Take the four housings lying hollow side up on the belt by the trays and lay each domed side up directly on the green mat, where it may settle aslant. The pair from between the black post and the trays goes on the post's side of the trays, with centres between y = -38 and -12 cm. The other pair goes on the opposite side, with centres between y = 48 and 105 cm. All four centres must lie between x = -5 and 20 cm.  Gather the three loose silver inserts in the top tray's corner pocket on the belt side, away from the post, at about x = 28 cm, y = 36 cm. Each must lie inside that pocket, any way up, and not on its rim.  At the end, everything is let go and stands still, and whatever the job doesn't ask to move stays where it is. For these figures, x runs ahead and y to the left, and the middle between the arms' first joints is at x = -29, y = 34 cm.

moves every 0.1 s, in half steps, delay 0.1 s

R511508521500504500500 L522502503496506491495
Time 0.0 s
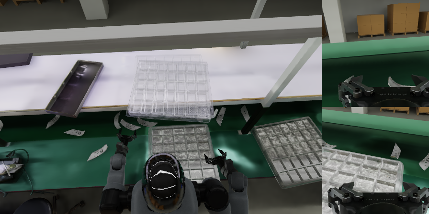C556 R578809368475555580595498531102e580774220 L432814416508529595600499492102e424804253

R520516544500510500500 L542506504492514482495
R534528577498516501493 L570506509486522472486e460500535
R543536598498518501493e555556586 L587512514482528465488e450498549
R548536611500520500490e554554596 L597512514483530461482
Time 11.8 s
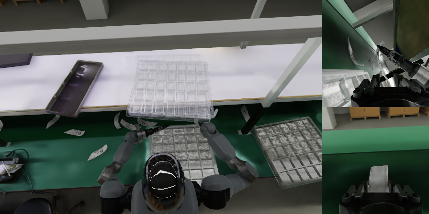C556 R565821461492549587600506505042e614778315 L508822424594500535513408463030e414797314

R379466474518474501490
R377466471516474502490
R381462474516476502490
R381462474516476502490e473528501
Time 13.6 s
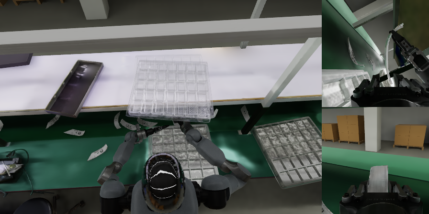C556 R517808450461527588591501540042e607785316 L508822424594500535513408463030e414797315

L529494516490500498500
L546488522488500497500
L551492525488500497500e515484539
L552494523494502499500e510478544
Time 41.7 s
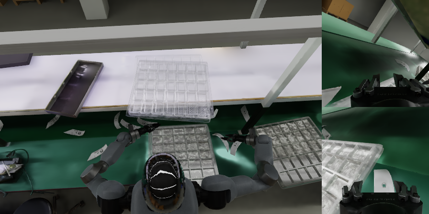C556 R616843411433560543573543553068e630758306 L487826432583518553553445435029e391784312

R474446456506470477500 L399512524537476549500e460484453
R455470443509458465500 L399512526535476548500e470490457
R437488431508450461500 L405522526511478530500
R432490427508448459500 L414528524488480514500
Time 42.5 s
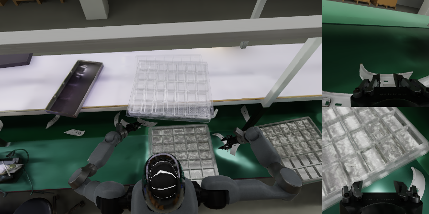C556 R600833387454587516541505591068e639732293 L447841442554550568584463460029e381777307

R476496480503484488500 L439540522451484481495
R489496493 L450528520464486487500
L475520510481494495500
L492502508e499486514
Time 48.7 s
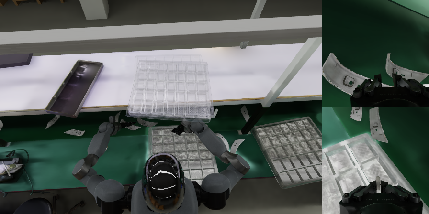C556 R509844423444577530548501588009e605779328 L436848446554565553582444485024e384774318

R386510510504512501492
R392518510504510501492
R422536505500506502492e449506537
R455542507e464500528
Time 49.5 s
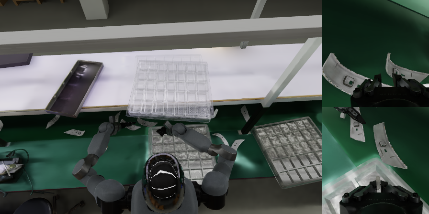C556 R482852427445574537557501582010e593777342 L436848446554565553582444485024e384774318

R499506498500500500509e504478517
R507500506
R505502503
hold
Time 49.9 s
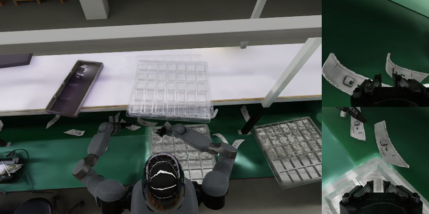C556 R482853426445574537557501582019e593774344 L436848446554565553582444485024e384774318

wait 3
R507486498
R512472495
R529456485500494500500
R543448476500488498500e557438504
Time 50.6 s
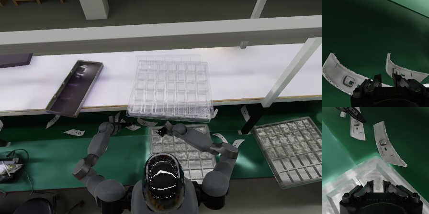C556 R484850425445575537556501583019e596772344 L436848446554565553582444485024e384774318

R576464461501470496500e576414503
R596480446501452494500
R624498443502450490500
R624500441502446492500
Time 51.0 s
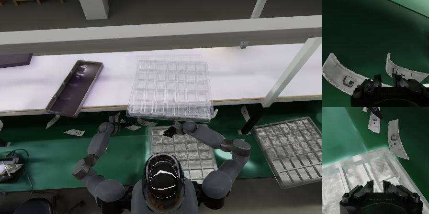C556 R499844415438576522532499595019e609758343 L436848446554565553582444485024e384774318

R626502441500444492500
R629502446500446492500
R625502445502446492500e527480476
R626502443502446492500e523490475
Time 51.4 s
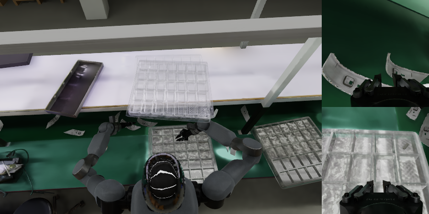C556 R524844401439579495489497599019e618747339 L436848446554565553582444485024e384774318

R620500442500448494500
R621500444502448492500
R621500444502446492500
R622500440500444492500
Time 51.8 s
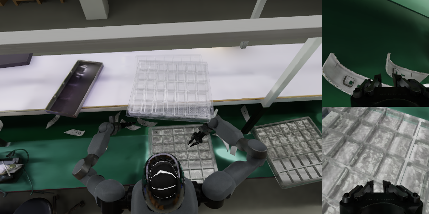C556 R549844387449582472449497586019e622744335 L436848446554565553582444485024e384774318

R613504446500450494500
R603508450501454494500
R573526465501468496500
R538538479499484498500
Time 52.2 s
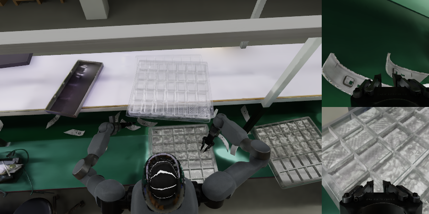C556 R571846376466584458421499562019e624742333 L436848446554565553582444485024e384774318

R514538487499494498500
R501532494e490498516
R498518500e492492515
R502506499
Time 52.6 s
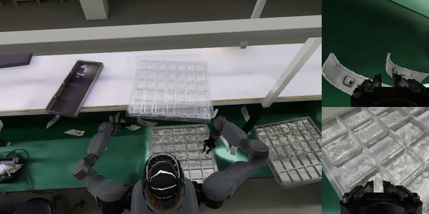C556 R574852374469584456419500558019e623743334 L436848446554565553582444485024e384774318

hold
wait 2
R498504501
R498508501
R500514500
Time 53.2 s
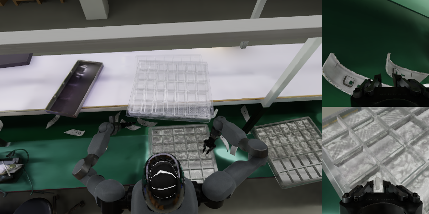C556 R574853374469584456419500558019e622743335 L436848446554565553582444485024e384774318

R500518498500498502500
R500514498e493494513
R500512498e495490511
R502504500500500498481
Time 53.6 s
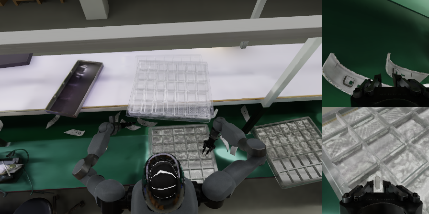C556 R574856374469584456418500558019e621743336 L436848446554565553582444485024e384774318

R500502500500500500481
R500500500500500500489
R500500500500500500492
R500500500500500500492
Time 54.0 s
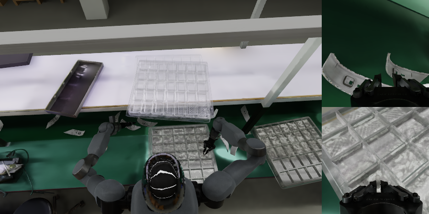C556 R574856374469584456418500557009e621743336 L436848446554565553582444485024e384774318

R500500500500500500492
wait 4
R500486500
R500472500
R493454504500502500492
R488442507500506500492
R454454526501520502492
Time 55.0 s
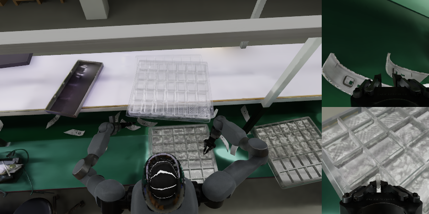C556 R574850374468584456419501559009e622741336 L436848446554565553582444485024e384774318

R426470539501534504492
R397486548500544506492e490498516
R382494557500550506492e485506519
R381498555499550506492
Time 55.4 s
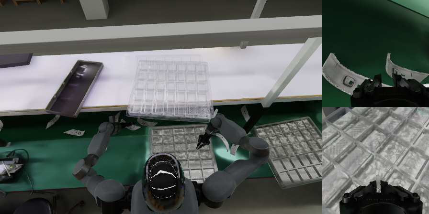C556 R557844384455583467439498579009e622739336 L436848446554565553582444485024e384774318

R380498552498550508492
R380500552498550508492
R378500552498550508492
R376498549498550508492e480546505
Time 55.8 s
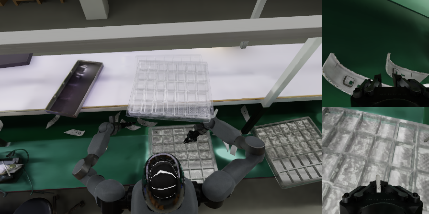C556 R533844397442580488475497597009e619743339 L436848446554565553582444485024e384774318

R376496549498550508492e476556504
R372496548498550508492
R375496547498550508492
R373496546498550508492
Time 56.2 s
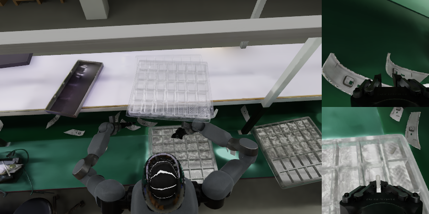C556 R509844411438578512516498599009e613753341 L436848446554565553582444485024e384774318

R375498547498550508492
R380504542500544508492
R391514539499538506492
R428532525497524503492
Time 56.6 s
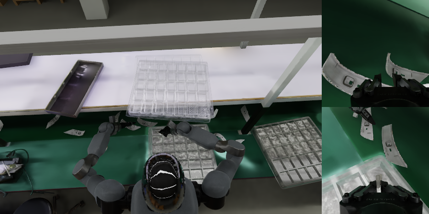C556 R485845422443575534550499587009e601766345 L436848446554565553582444485024e384774318

R454540517499510504492
R489540512e480498515
R499528504e493482519
R505514503500500498514
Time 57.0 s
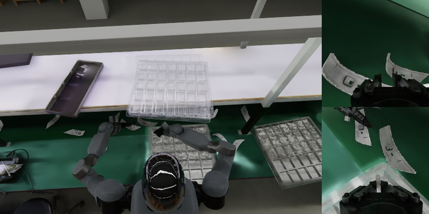C556 R477852425444574537557502582009e591772347 L436848446554565553582444485024e384774318

R503508503500502498512
R500504502500500498509
R496502499e498488510
R500502500e500488508
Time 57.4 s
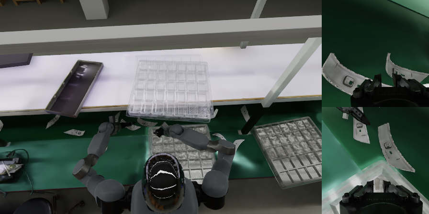C556 R477853425445575537557501582019e591771348 L436848446554565553582444485024e384774318

hold
hold
hold
R507486498
R512472495
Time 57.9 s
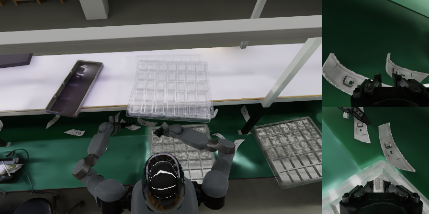C556 R478853425445575537557501582019e592769349 L436848446554565553582444485024e384774318

R533458490
R551452486500496500500e556446500
R588468485499486496500e569426495
R613482487500478492500
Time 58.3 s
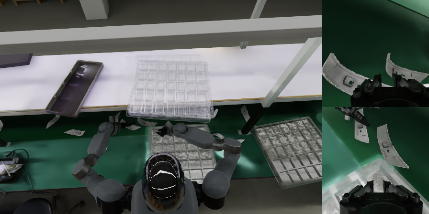C556 R486846422444575535554501584019e600763348 L436848446554565553582444485024e384774318

R635496489498478491500
R636500485498476493500
R641502488498478491500
R645502489497478489500
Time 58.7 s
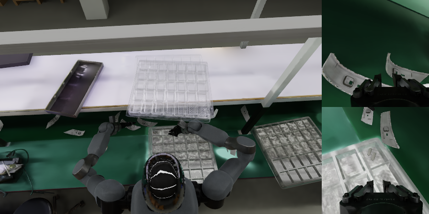C556 R511844418442578523537500593019e613750343 L436848446554565553582444485024e384774318

R641500490498478491500
R640500492498478491500e534480465
R637506489496480491500e526492469
R626504492498482493500
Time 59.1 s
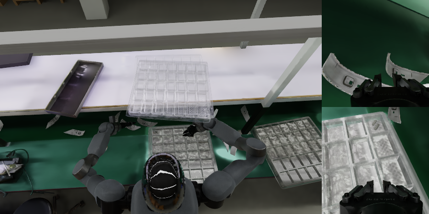C556 R539845415444582511519500598019e621743337 L436848446554565553582444485024e384774318

R594520495499486496500
R564534500499492496500
R528538495
R507534496
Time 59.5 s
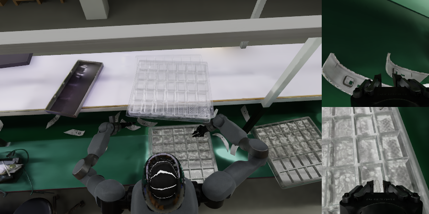C556 R555849414446584506510500599019e622743335 L436848446554565553582444485024e384774318

R499520498
R500508498
hold
hold
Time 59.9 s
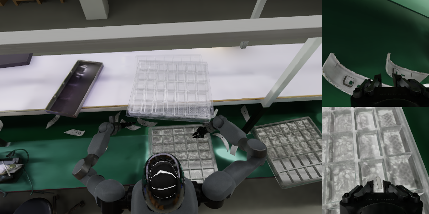C556 R556852413446584505510500600019e621744336 L436848446554565553582444485024e384774318

R498506501
R498510501
R498514500
R500518500
R500516500
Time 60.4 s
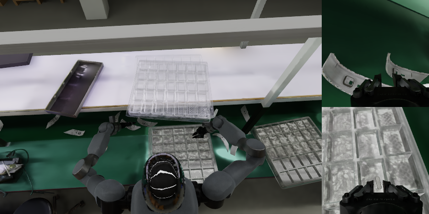C556 R556854414446584505510500600019e621745336 L436848446554565553582444485024e384774318

R500512500
R500506500500500502481
R498502500500500502481
R499500498500500500489
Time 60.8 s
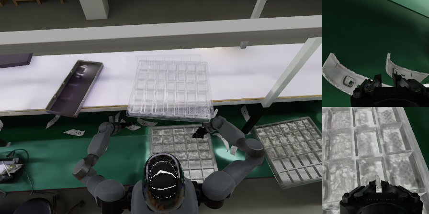C556 R556856414446584505510500600011e620746337 L436848446554565553582444485024e384774318

R499500498500500500491
R499500498500500500491
R500500500500500500491
hold
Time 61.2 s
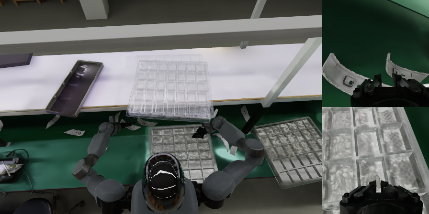C556 R555856414446584505510500600010e620746337 L436848446554565553582444485024e384774318

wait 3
R500486500
R500474500
R495454503
R491442502500502500491
R461450509501508502491
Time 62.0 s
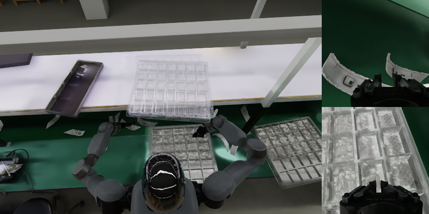C556 R555850414446584505511501599010e621744336 L436848446554565553582444485024e384774318

R433464514503512505491
R398482511502516507491
R380492517504522509491e482542506
R369498510501520511491e475554508
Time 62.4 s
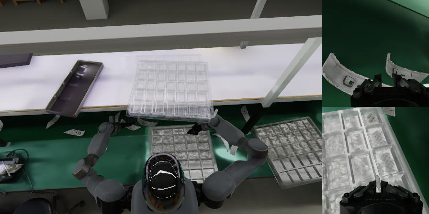C556 R542844418445583514523499597010e621744336 L436848446554565553582444485024e384774318

R369498510501522511491
R370496515504522509491
R369496512502520509491
R371496513502522509492
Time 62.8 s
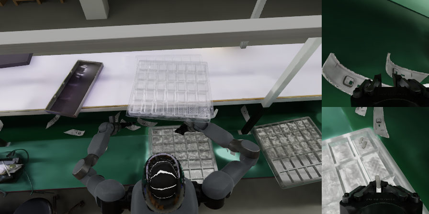C556 R517844422444579526541499591010e615754339 L436848446554565553582444485024e384774318

R370496515502522509492
R382506511502518509492
R393514514502516509492
R435532512499510504492
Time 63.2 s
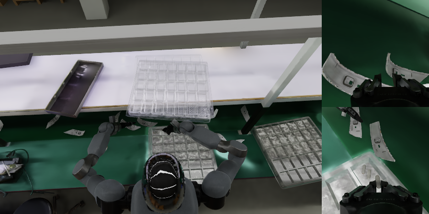C556 R493845426445575536555500584010e603765344 L436848446554565553582444485024e384774318

R463540507e464508520
R491534510e483492518
R500524506
R503512505502502500514
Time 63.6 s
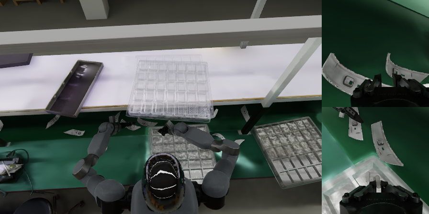C556 R486851427445575537557501582010e596768347 L436848446554565553582444485024e384774318

R500508502502502500512
R498506500500500500509e499484512
Re499482514
R501498504
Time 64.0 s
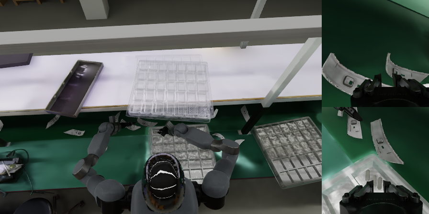C556 R486853427445574537557501582020e596767348 L436848446554565553582444485024e385774318

hold
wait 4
R502486499 L508508510506500491500
R507474496 L517514521514500485500
R513452491 L518532525514498487500
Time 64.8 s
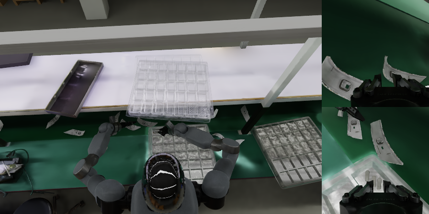C556 R486851427445575538557501582020e597766348 L438847448557560556579441482024e386775319

R515438489500502500500e533462500 L521536530511498488500e535510532
R494428474498512510508e533472492 L522534528506498493500e536504538
R480426458494522515508 L514528528502498499500
R456428431490530522516 L509520521
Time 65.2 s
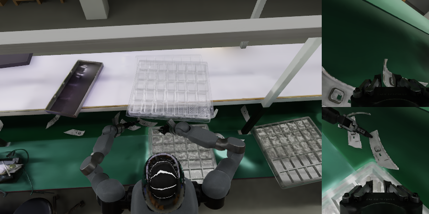C556 R487839424445573541564505577024e602762346 L444853454561551560574437478024e393777325

R439424423489536528512 L507516514
R431424414488538532519e499538473 L500510508500500500476
R430420416487538534514e486538480 L499506506500500500476
R430422416488536532520 L495504503500500500486
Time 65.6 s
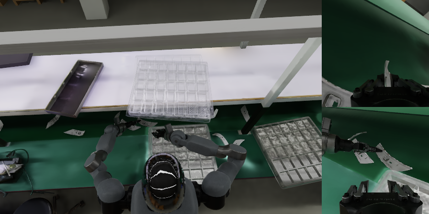C556 R477824411445566552581524554044e603770340 L446856456562550561574437477009e397778328

R432424417488536532513 L496502501
R445438432490528524513
R455452448491520518508
R477474476496510509505e472530487
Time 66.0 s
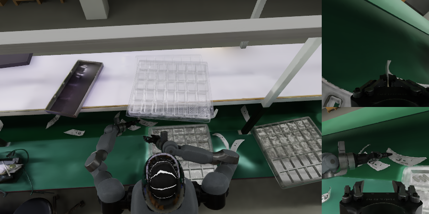C556 R467811398448560561585543530063e596780337 L446856456562550561574436477004e398778329

R489490487e490516489 Le493492502
Le493492502
L496502499
hold
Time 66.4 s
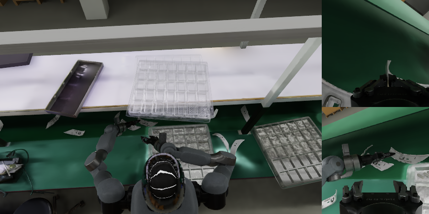C556 R465809396448560561584546528066e592783336 L446856457562550560574437477004e397777330

hold
hold
hold
L500490502
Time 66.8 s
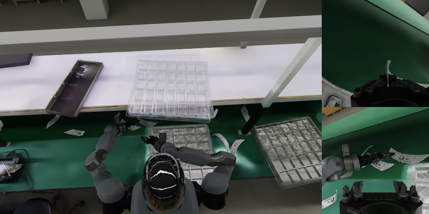C556 R465809395448559561584546528066e592783336 L445856457562550561574437477004e397777329

L499478504
L501442504
L507410506502500500496
L509396482511504505496
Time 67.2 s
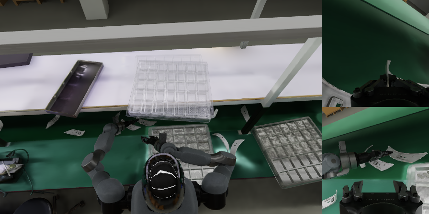C556 R465809395448559561584546528066e592783336 L443850457560552561575438479004e392775326

L512400453516506510496
L506416419522508518496
L513418400529512524496e412450399
L514430388528514528496e420438399
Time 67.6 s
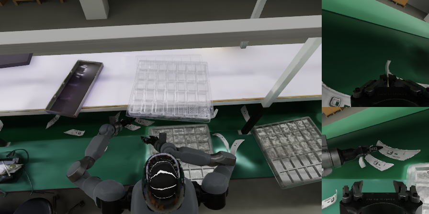C556 R465809395448559561584546528066e592783336 L439833446554551566582451471004e377768311

L518430387531514526496
L519438408539514535496
L516448428543516542496
L522456446550518548496
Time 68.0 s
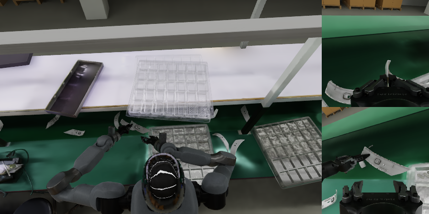C556 R465809395448559561584546528066e592783336 L437821427546547575588485456004e363755293

L514466462556516555496
L517470465554516555496
L510472468554516555496
L508472469556516557496
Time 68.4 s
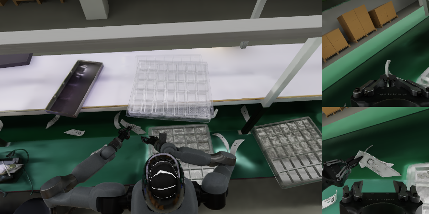C556 R465809395448559561584546528066e592783336 L438813420538530587577542452004e360750287

L505478470556516557496
L515490467553518559496
L519508466552516565496e509526490
L537528460548516570496e512538495
